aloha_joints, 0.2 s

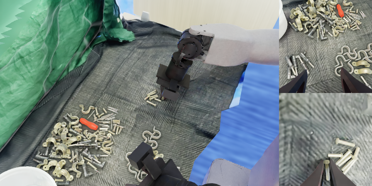R joints 1 -22 27 112 62 -21 81, 434 -74 17, 20 25 -95, 96 16 25, 9. L joints -35 47 -6 -134 47 34 -22, 378 240 113, 73 -20 -65, -27 -96 0, 49. Camera 282 434 684, 27 -57 -78, -91 -43 0
[-0.606, 0.826, -0.109, -2.339, 0.812, 0.599, -0.390, 0.55, 0.022, -0.388, 0.466, 1.951, 1.083, -0.373, 1.418, 0.10]

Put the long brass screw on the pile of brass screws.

[-0.606, 0.826, -0.109, -2.339, 0.812, 0.599, -0.390, 0.55, 0.022, -0.388, 0.466, 1.951, 1.083, -0.373, 1.416, 0.06]
